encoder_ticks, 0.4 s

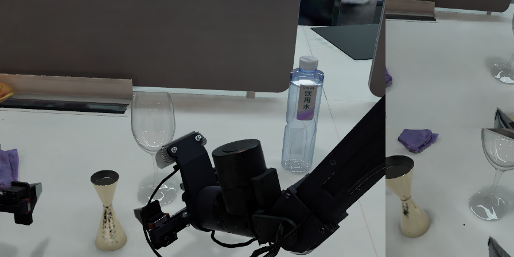R joints 55 88 28 40 2 -1, 246 33 98, 55 75 -37, 80 -60 -1, 88. L joints 2 2 1 -11 14 -2, 239 271 108, 95 -20 -25, -18 -98 9, 88. Camera -327 -89 532, 87 12 -47, 14 -99 0
2676,3049,2370,2501,2070,2038,88,2072,2074,2056,1924,2206,2030,88

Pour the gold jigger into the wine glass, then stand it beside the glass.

2731,3165,2455,2534,2105,2049,74,2072,2074,2056,1924,2206,2030,88
